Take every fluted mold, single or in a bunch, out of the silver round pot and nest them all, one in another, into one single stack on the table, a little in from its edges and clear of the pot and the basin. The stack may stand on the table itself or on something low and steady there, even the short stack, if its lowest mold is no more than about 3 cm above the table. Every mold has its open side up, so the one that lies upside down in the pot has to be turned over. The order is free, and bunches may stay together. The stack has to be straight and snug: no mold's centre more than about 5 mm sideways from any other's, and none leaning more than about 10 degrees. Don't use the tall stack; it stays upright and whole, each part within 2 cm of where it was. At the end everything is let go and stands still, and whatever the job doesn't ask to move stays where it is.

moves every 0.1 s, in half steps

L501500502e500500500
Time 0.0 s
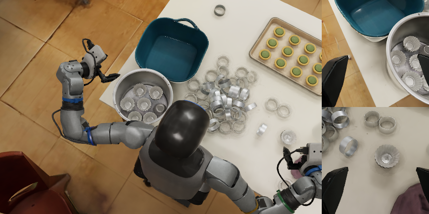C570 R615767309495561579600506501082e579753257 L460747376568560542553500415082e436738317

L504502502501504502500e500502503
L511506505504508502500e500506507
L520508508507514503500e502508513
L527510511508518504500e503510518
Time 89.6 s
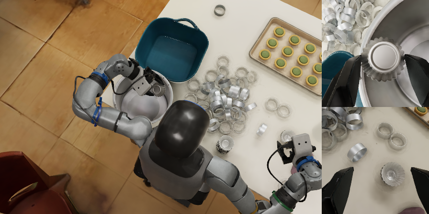C570 R607764315491561579595483524069e578751254 L501761361570568478432556453051e444727335

R461470515506470481500 L593426511561536458490
R460468516507470483500 L603434501556534458490
R463466514506470481500 L610438497556534458490
R460466513503470481500 L610442494554534458490
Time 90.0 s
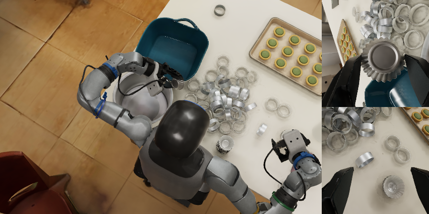C570 R600759318484560578587472540069e579748253 L519751362581556484442580487050e448724342

R460466513505470482500e504470492 L609442492554532455490
R459464514505470482500e506464491 L604444491553532453490
R457464515506468484500 L600446489552532452490
R457462518509468484500 L592454489552532452490
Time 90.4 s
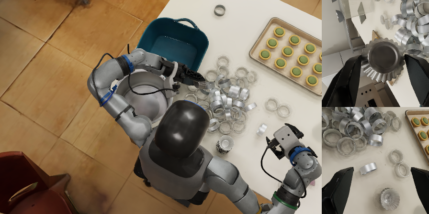C570 R593753320476561575575462554069e580743252 L536744359590540480465591522050e457720350

R458464517507470485500 L588454493551530450490
R457464515505470487500 L582456492549530448490
R457466515505470487500e511464505 L578456490549532448490
R456466514504468488500e509460506 L570458488548532447490
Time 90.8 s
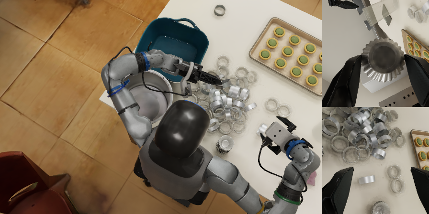C570 R586748322468563571560455566069e582740254 L550741357593521470496587549050e468720357

R457464515505468487500 L566458486550532446490
R458460517508468490500 L560462480549530444490
R458466513505468489500 L554464479549530444490
R460470509503470493500 L545468474547530445490
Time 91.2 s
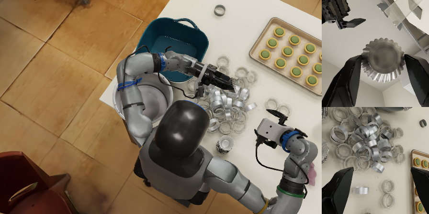C570 R578742325460564565541449576069e584733257 L561739352589503455530569566050e479724361

R465468505503472493500 L543470470547530445490
R470468502501474494500e502462510 L534474462546532444490
R474470498502476496500e500460507 L531478454546532444490
R479470495503480498500 L520484442543532443490
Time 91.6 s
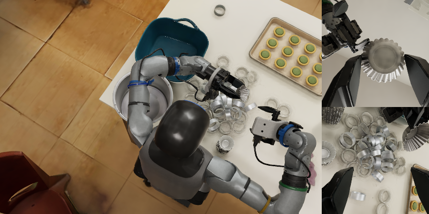C570 R573738325453567557526448582069e585727259 L567738344578491438560539569050e490730362

R482466495506482498500 L514488432542532444490e548538496
R488472494503486498500 L504490429535530452490
R491474494502488499500 L501488431531528457490
R495478493502490499500 L497486446525522466490
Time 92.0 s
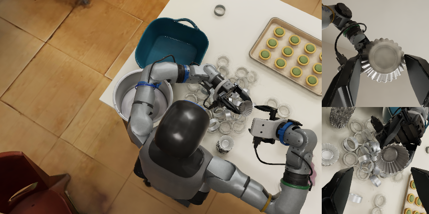C570 R570735324449568553516448584069e585725260 L568740332562486423578510561050e497736361

R497482495503492500500 L496488459518516473490
R500486497 L498486480510508483490
R503490500 L499484488505504489490
R504492502 L500482497503502493490
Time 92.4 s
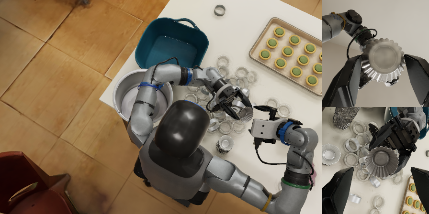C570 R570733323448569551513447584069e585724261 L567741329557485419582501558050e499738361

R504492502 L499484498503502493490
R503494500 L499484498501502494490
R501496502 L500484497
L500486497
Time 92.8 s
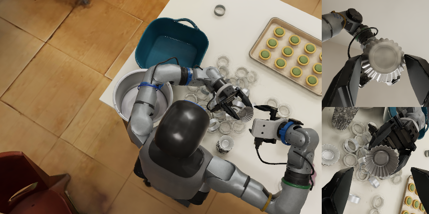C570 R570733323448568552514447584069e585724261 L567740328557484419582500557050e499738361

L500490497
L500494500
L500496500
hold
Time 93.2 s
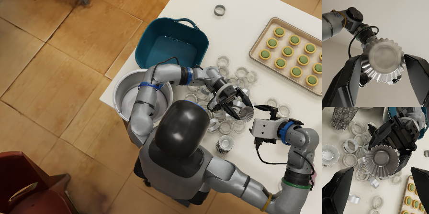C570 R570733323448568552514447583069e585724261 L567739328556484419582499557050e499737361

hold
hold
hold
R496510508
R493520515
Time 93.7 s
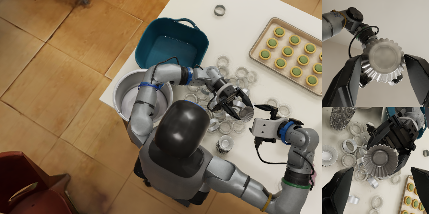C570 R570733324448567553515446583069e585724261 L567739328556484419582499557050e499737361

R490526517
R491524516
R492518510
R494516509
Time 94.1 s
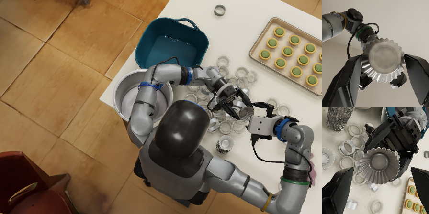C570 R568736327447566553515446583069e585723261 L567739328556484419582499557050e499737361

R495518506
R496520508
R493518507
R493516507
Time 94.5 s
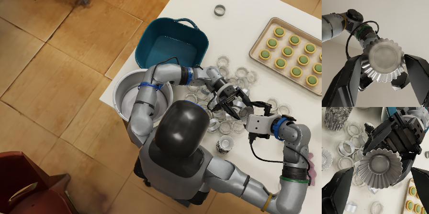C570 R567738328447566553515446583069e585722262 L567739328556484419582499557050e499737361

R495512503
R498508501
R500506500
R500506500
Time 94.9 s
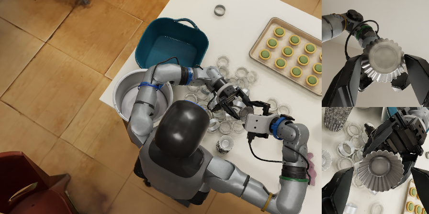C570 R567739329447566553515446583069e585722262 L567739328556484419582499557050e499737361

R502504499
R502504499
hold
hold
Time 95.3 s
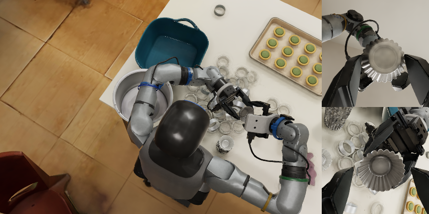C570 R567739329448567553515446583069e585722262 L567739328556484419582499557050e499737361

hold
hold
R499500498497500500460
R499500498497500500460
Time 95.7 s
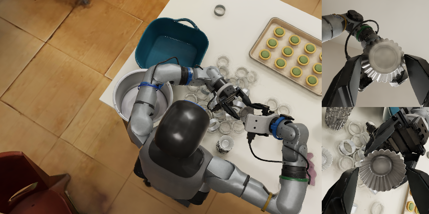C570 R567739329448568552514447584054e585722262 L567739328556484419582499557050e499737361

R500500500500500500460
R500500500500500500460
R500500500501500502460
R500500500501500502460
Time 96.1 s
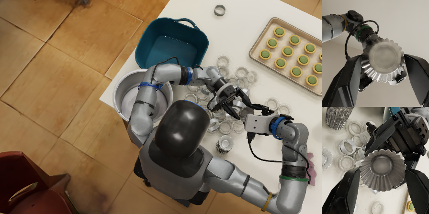C570 R567739329448568552514447584051e585722262 L567739328556484419582499557050e499737361

L500500500500500500521
L500500500500500500521
L500500500500500500518
hold
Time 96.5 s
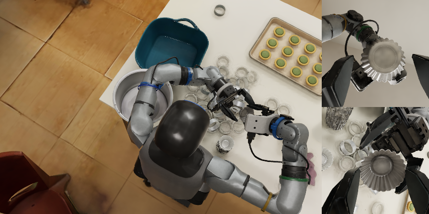C570 R567739329448568552514447584051e585722262 L567739328556484419582499557069e499737361

hold
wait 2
R503494491499500498490 L496510508
R506490481496498498490 L490522517
R499516467490500490490 L475530534504500502500
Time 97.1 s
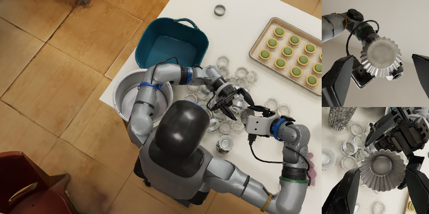C570 R567739327447568551514448584051e585723261 L566740330556484418582498557069e498738361

R491546460486500483490 L463536545508502504500
R481560459481500477490 L446532548512504506500
R480556465479496473490 L435530543512508506500
R482546471481496477490 L436526535510508508500
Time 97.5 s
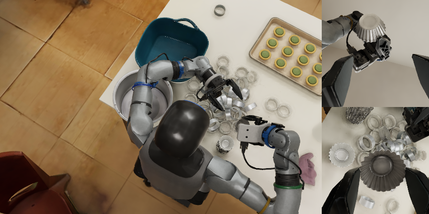C570 R564747320455578543508456589051e584727258 L557743338554492416584495555069e493737362

R483542473478496476490 L461520517505506507500
R483542473474496474490 L483514504499502506500
R486540476471492472490e499454516 L496512501
R489536481469490473490e498446526 L497510500
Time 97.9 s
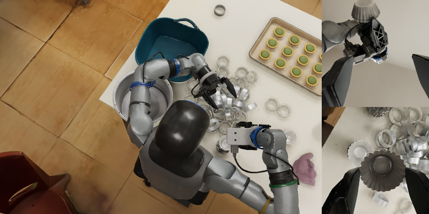C570 R561754316465590527499470595051e584723259 L554744340553494415585495553069e490737362

R491532487470488475490 L498510501
R490528492472486478490 L497510500
R489540491470484482490 L498508501
R489548491470484485490 L500504500
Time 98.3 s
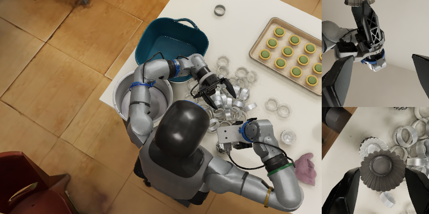C570 R559760314477597508486489598051e584713267 L554745340553494416584497553069e490738362

R493534493480488489490
R495530496489492495490
R497528500496492498490
R499532498495490496490
